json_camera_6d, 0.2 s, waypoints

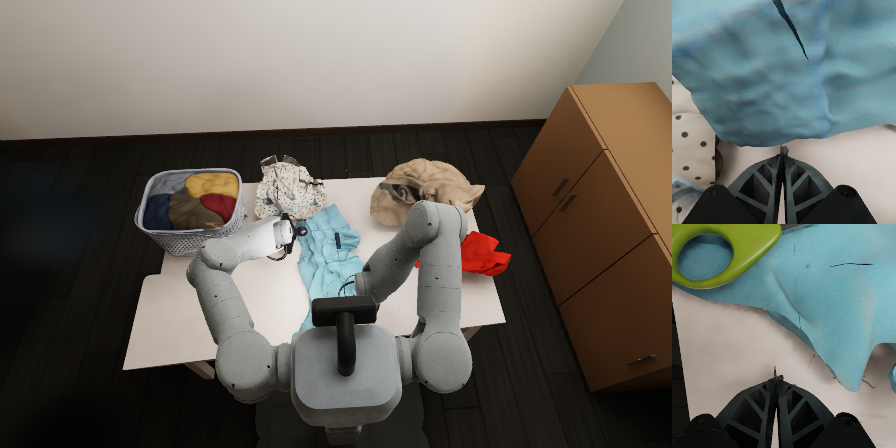R 97 313 1330, -3 55 84, -11 -83 54, 0. L -165 36 1513, 12 3 99, 10 99 -4, 0. Camera 1309, 0 -54 -84
{"right": {"position": [0.097, 0.313, 1.330], "rotation": [-0.993, 0.077, -0.086, -0.112, -0.834, 0.540], "gripper": 0.000}, "left": {"position": [-0.165, 0.036, 1.513], "rotation": [0.988, -0.103, -0.118, 0.099, 0.994, -0.040], "gripper": 0.000}}

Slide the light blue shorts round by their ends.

{"right": {"position": [0.087, 0.319, 1.328], "rotation": [-0.994, 0.073, -0.079, -0.104, -0.830, 0.547], "gripper": 0.000}, "left": {"position": [-0.165, 0.036, 1.512], "rotation": [0.988, -0.103, -0.116, 0.099, 0.994, -0.040], "gripper": 0.000}}
